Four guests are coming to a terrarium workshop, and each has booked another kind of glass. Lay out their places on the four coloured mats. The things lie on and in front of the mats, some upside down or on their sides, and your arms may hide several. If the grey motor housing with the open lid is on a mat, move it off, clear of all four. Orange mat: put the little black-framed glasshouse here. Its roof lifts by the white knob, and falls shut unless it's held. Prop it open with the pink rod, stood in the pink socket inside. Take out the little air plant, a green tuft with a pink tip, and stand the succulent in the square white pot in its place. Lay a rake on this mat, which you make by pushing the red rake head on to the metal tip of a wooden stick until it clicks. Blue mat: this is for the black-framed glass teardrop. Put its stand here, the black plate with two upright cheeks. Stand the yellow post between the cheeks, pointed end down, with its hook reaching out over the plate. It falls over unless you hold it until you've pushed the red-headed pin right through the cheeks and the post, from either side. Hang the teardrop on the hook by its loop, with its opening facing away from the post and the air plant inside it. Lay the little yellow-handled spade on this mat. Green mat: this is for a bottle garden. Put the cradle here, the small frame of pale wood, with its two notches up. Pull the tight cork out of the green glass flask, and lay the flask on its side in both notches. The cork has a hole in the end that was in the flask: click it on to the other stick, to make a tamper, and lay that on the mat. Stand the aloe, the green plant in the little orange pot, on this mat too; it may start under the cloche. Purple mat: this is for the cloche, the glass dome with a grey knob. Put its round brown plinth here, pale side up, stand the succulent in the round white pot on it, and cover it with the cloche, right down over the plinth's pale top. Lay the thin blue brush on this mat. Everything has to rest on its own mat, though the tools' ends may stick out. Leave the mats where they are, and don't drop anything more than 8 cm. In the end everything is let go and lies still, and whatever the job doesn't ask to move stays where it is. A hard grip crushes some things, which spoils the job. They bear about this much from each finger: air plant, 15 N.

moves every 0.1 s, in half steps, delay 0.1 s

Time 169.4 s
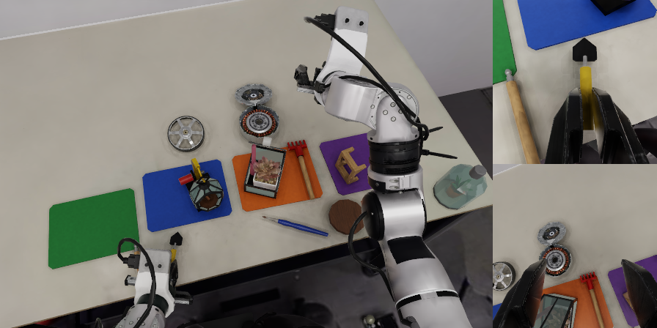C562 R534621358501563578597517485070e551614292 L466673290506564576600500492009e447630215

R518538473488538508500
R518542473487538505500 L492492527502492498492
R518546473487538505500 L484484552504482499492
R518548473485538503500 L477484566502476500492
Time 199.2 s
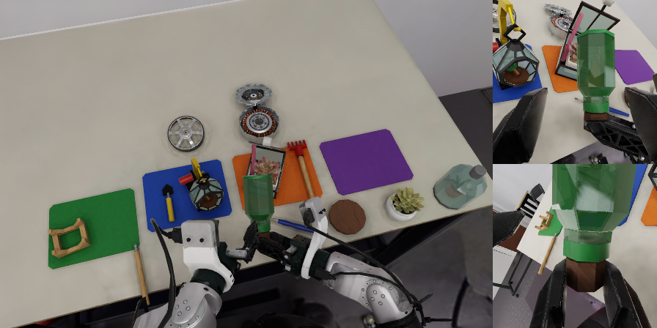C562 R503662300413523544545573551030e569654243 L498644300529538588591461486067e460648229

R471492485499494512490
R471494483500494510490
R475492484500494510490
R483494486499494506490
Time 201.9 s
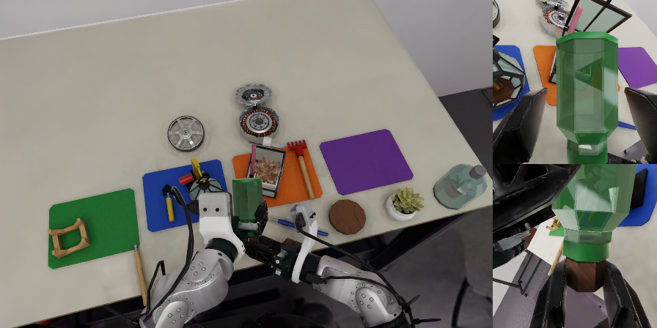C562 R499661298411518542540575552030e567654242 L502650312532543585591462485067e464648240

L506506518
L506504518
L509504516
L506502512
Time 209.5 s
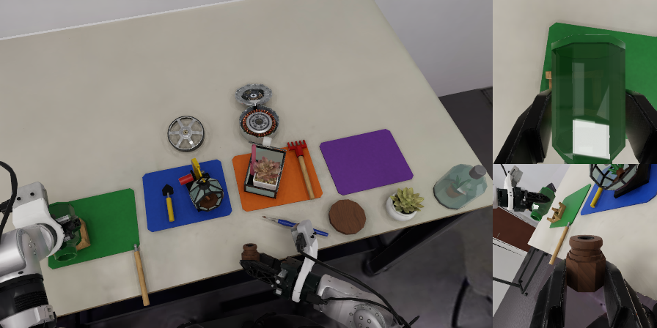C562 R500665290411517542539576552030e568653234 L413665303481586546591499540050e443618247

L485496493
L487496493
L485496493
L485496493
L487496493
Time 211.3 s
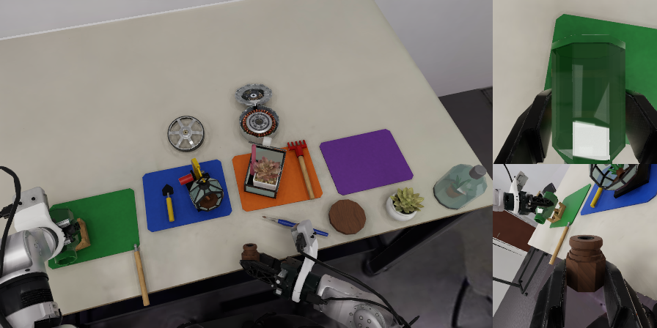C562 R500665290411517542539576552030e568653234 L412670303480587544591500542050e444619248

L500518498
L500518498
L500518498
L502516500
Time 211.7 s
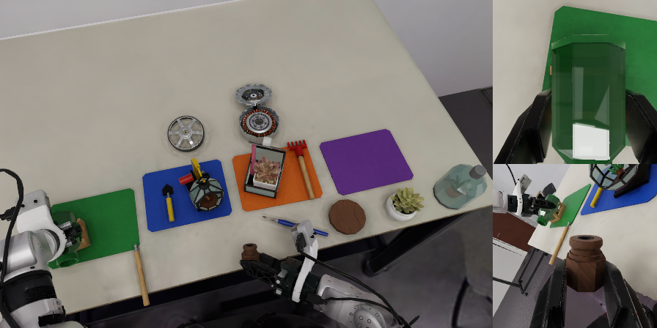C562 R500665290411517542539576552030e568653234 L412672303481588544591499542050e445620249

L500512498
L499508496
L501506496498500502522
L502504498498500500522
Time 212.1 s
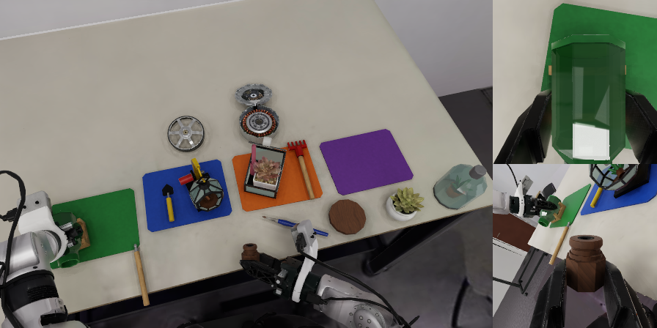C562 R500665290411517542539576552030e568653234 L412673302480588544591499542051e445620250

L502504500500500500519
L503506497
L502506498
L502502498
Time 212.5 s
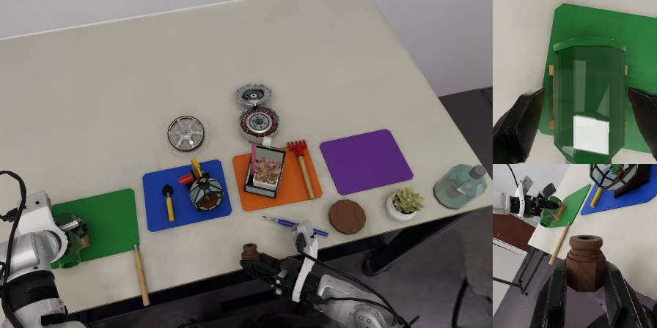C562 R500665290411517542539576552030e568653234 L412673302480588543591500542071e445620250

hold
hold
hold
hold
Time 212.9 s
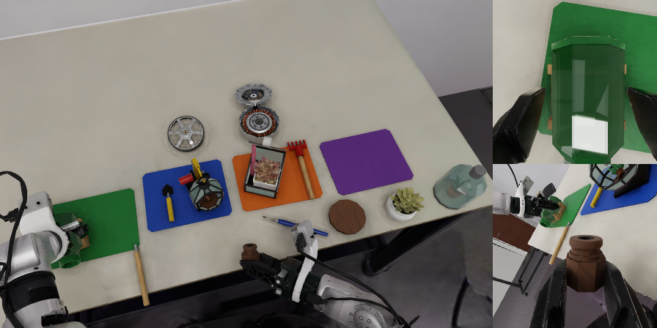C562 R500665290411517542539576552030e568653234 L412673302480588544591500542071e444620248

hold
L504476491
L508450483
L519432480507502504500
L533432481515504507500
L549438484529506517495
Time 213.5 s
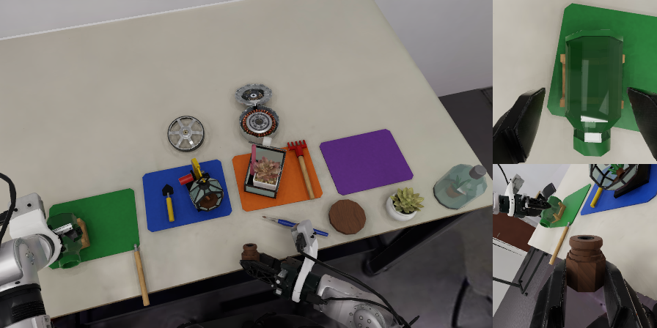C562 R500665290411517542539576552030e568653234 L414666295476587544590503543070e443621238

L557434493540508522495
L567442495548508521492
L571448496551508520494
L559460495542506516500
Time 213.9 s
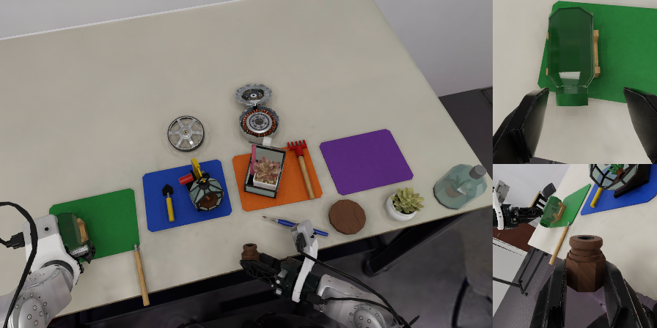C562 R500665290411517542539576552030e568653234 L426663290471574561592504539061e445628221

L554472490534506512492
L552490481528504511492
L557508468524504510495
L539500480520504511500
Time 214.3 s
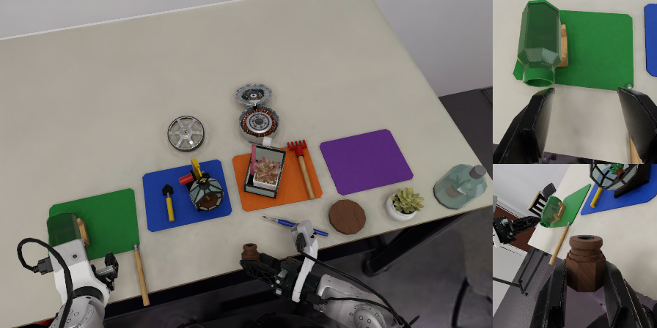C562 R500665290411517542539576552030e568653234 L436663286470564571593501537054e450633210

L540502478518504510500
L550514470515504507500
L558524462515504506500
L545514475513506505500
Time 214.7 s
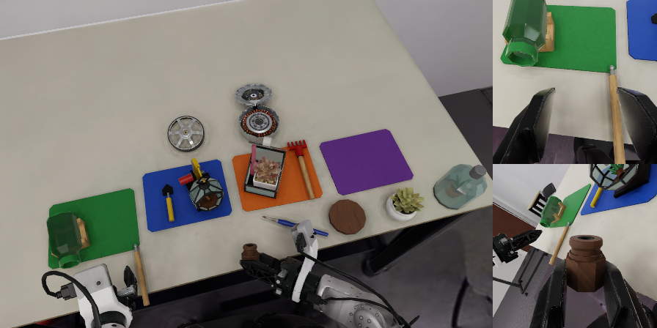C562 R500665290411517542539576552030e568653234 L444666281470557577593501536053e458636201

L538512478511506505500
L534514477506504501500
L533516473504502501500
L530512478504504501500
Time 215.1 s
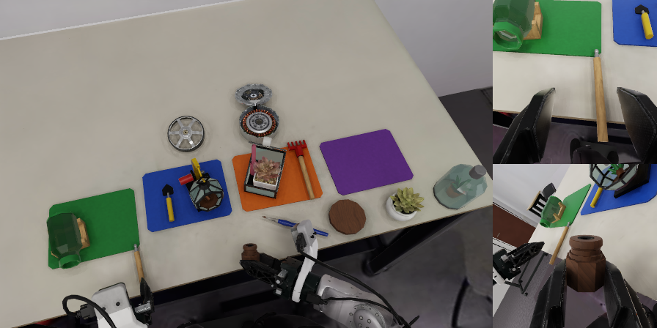C562 R500665290411517542539576552030e568653234 L449668277470552580594501535053e465636195

L525510481
L522508485
L518510486
L518510484502502498500
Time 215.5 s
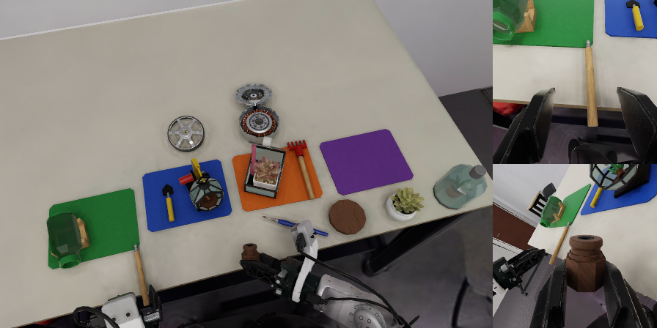C562 R500665290411517542539576552030e568653234 L452670275471551581594501533053e468635193

L516510483
L514512483
L513510487
L509508490
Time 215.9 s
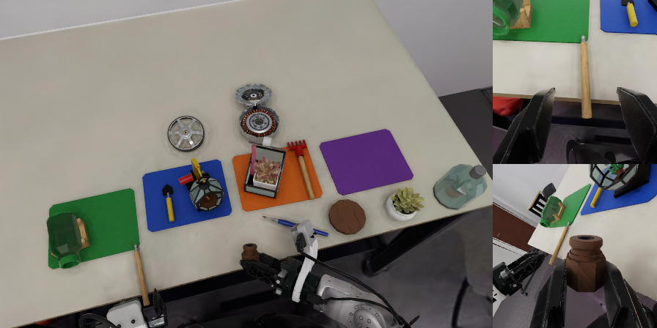C562 R500665290411517542539576552030e568653234 L454670274472549582595500532053e469634191

L506506491e497492495
L504506491e497492495
L506506491
L505508489
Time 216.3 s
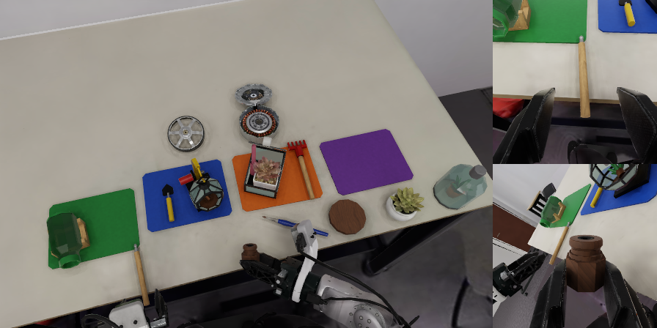C562 R500665290411517542539576552030e568653234 L455671273472550582595500532053e469634191

L504504493
hold
hold
hold
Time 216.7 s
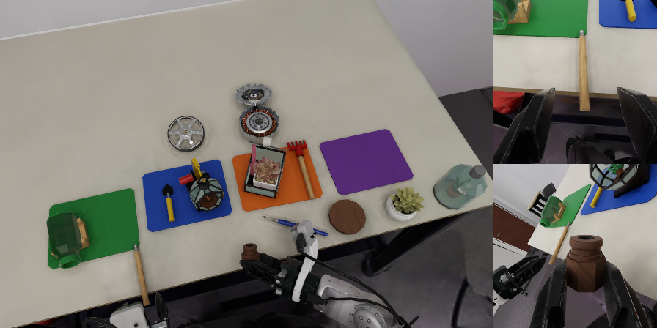C562 R500665290411517542539576552030e568653234 L455671272472550582595500532053e469634191

hold
L493516521500500500473
L484530542502500500473
L478542550500498500484
L480544541
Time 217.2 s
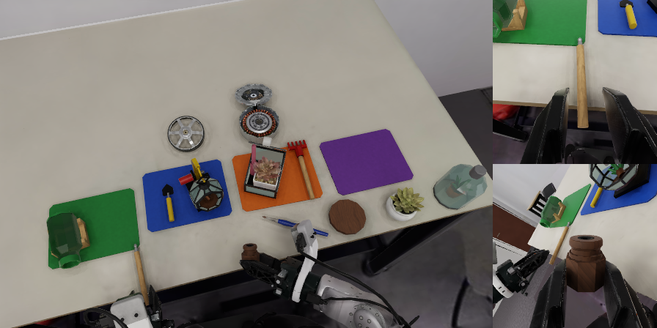C562 R500665290411517542539576552030e568653234 L453674279472548583594499533027e468638195

L488532524
L492524519
L491520521
L494514517
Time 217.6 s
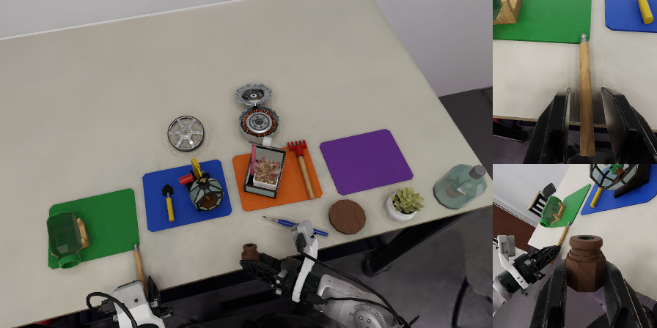C562 R500665290411517542539576552030e568653234 L451678283472549582594499533026e467642200

L497510505
L498504500498502500474
L498504500498502500474
L500504500498500500487
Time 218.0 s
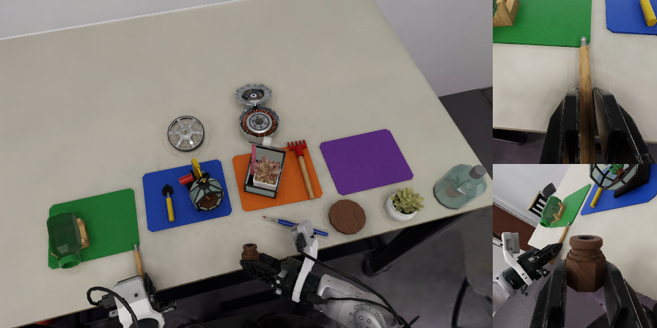C562 R500665290411517542539576552030e568653234 L451679284472549583594499533009e467643202

L498504502498500502492
L498504500498500500492
L498504498498500500492
L498498498
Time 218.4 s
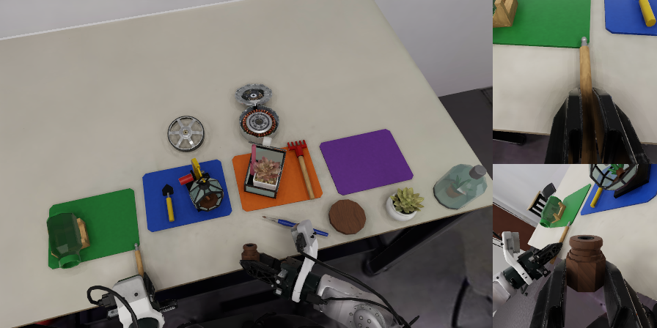C562 R500665290411517542539576552030e568653234 L451679285472549583595499533009e467643202

L498490500
L500470500
L502452500
L503456505
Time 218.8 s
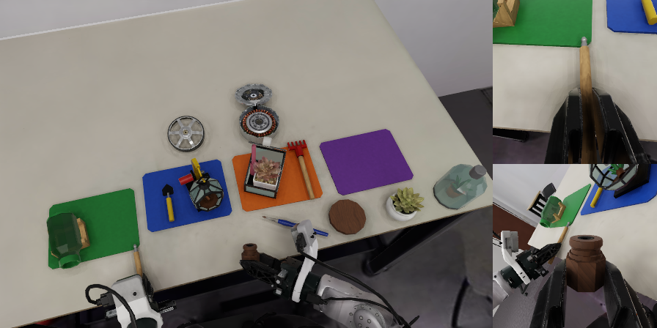C562 R500665290411517542539576552030e568653234 L450676283472551581594500533009e466642202

L503472507
L501486506
L499488504
L499488504
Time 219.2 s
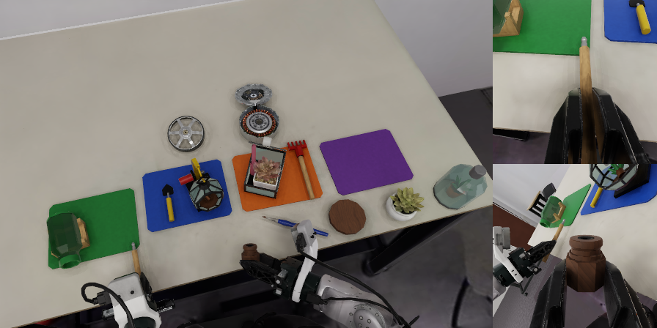C562 R500665290411517542539576552030e568653234 L451674284472551581594500533009e465641201

L501488504
L501490504
L499494504
hold
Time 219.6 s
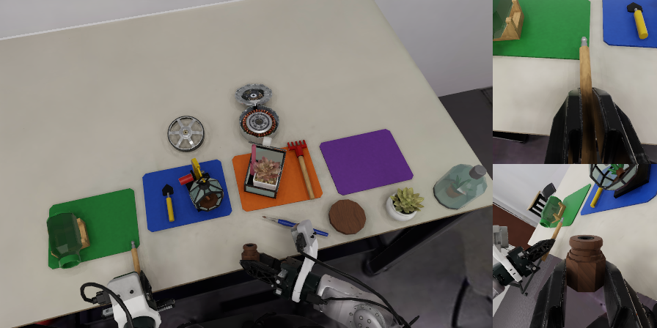C562 R500665290411517542539576552030e568653234 L451673284472550582594499533009e465641201

hold
hold
hold
R504500509510492492490 L511492505492514498492
R506498520522482485490 L523482509482528496492
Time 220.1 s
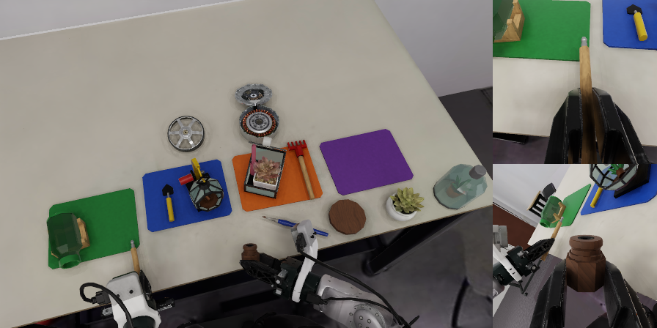C562 R499664291410517541539575554030e569653237 L451673284473551582595500532009e463640202

R506502526529476480490 L536472512477538493492
R508504528529476480490 L540470511476540490492
R508506527531478480490 L548466507476540490492
R508506527531476480490 L552460506473540492492
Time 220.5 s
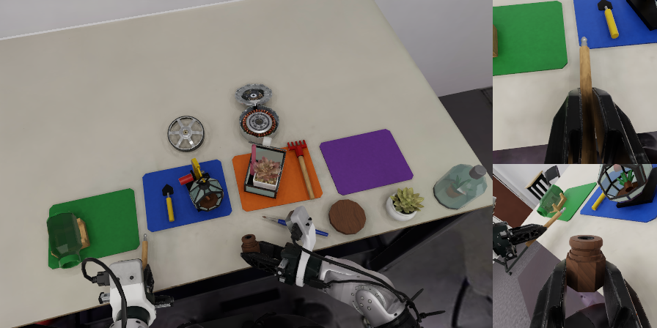C562 R500664295407521530537558573030e572652246 L456667287494562578600500508009e454635208

R504506526533476483490 L559454503476540490492
R506506526533476483490 L560452499476540490492
R505506524533478483490 L557458495478542489492
R505504524535478481490 L551464493480542489492
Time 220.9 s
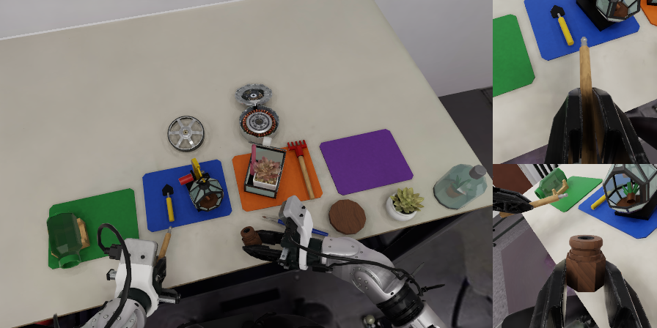C562 R500665299405526519528536589030e574650256 L467657288518571568598495479009e445627218

R503502523537480482490 L539474492482542488492
R505504522537480482490 L532480493484542488492
R503504521537480482490 L524486493486542491492
R503502521537480482490 L515490497489540495492
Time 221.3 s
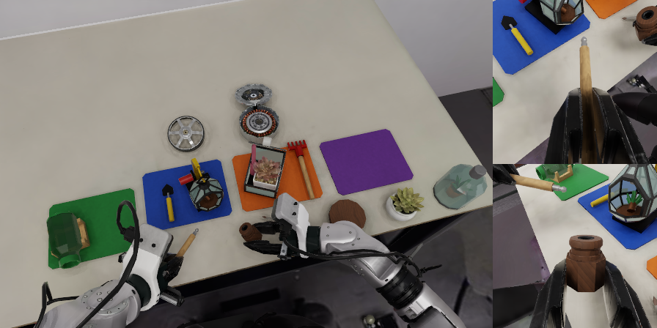C562 R500665301406533512517514598030e575647262 L475652287541574553587486453009e441621225

R504500519537480480490 L508494500489540495492
R504500517537480480490 L506496501488542497492
R502498517537480480490 L503496505488542497492
R500498516537480480490 L503498505488542497492
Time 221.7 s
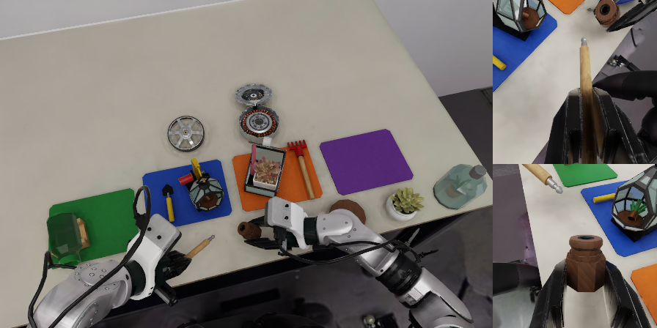C562 R500666302409541507505495600030e575644267 L478651286554576537573480434009e440618230

R500498518537480480490 L506506510490526498492
R500496516537480480490 L511512515494514499492
R498496516537478482490 L507510514
R498494516537478482490 L495504511
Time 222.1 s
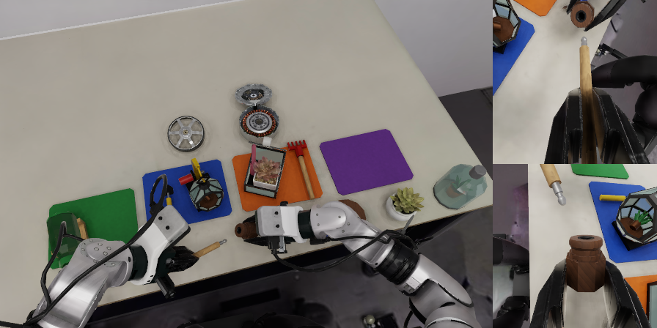C562 R499666303414551503487473595030e575641272 L481653287560576525562475425009e440617235

R494492515537478482490 L490498510
R496492516537480480490 L491494510
R491490510535482481490 L493492511
R490488508532484485490 L493492511
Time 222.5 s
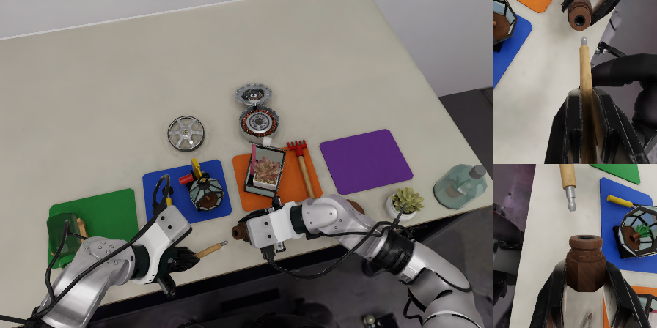C562 R498666303419559502472459587030e574638275 L480653287560576525562475426009e440617236

R492488508523490491490 L494492509
R493488511513498497490 L497496505
R492484508508502500490 L497498503
R488480508506502501490
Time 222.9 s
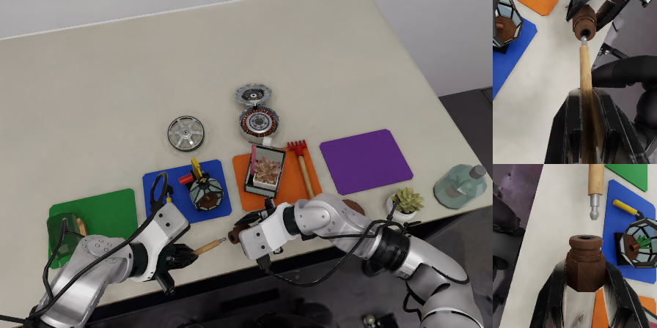C562 R496666302422563502465454582030e573637277 L480652288560576526563476426009e440617236

R486480507508502502490
R491484512506504501490
R496486516506504501490
R498486518505504503490
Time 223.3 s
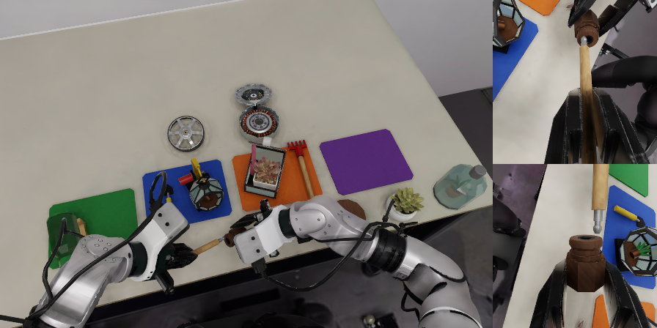C562 R495665300423563502464454581030e572637278 L480652288559576526563476426009e440617236

R498486516505504503490
R498486516505504503490
R500486516505504503490
R498488516504504501490
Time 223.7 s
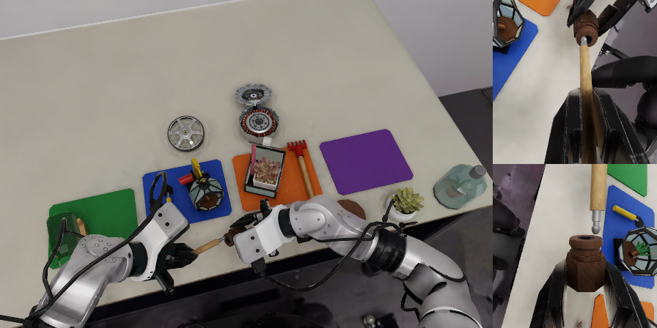C562 R495664301422563503465453581030e572637278 L480652288559576526563476426009e440617236

R499490512
R501496506
hold
hold
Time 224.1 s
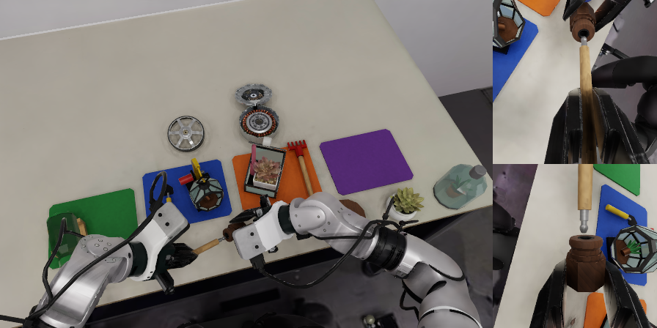C562 R495663303422562505466452581030e571637278 L480652288559576526563476426009e440617236

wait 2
R502500498504502493490
R502502498509504486490
R502504498507502487490
R503506497504500493490
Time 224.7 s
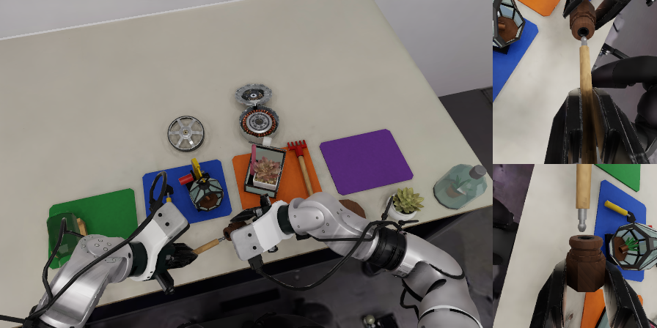C562 R495663303425566508465451580030e571636279 L480652288559576526563476426009e440617236

R501504496
hold
hold
hold
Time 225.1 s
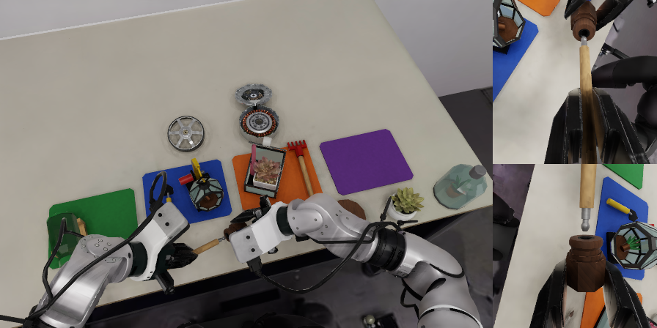C562 R495664302426567508464451580030e571636279 L480652288559576526563476426009e440617236

hold
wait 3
R498498500
R496496499500502498490
R494496499
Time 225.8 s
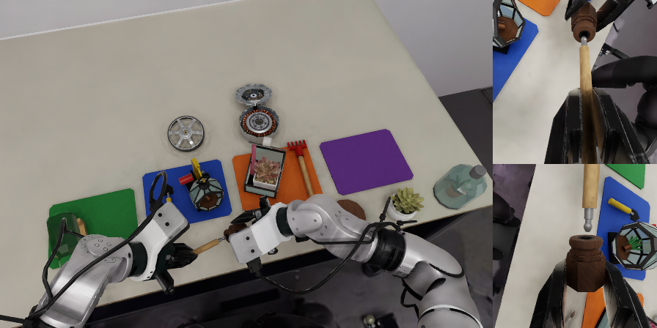C562 R495663302426567509465451580030e571636279 L480652288559576526563476426009e440617236

R493496496
R493498494
R493498494
R493498494
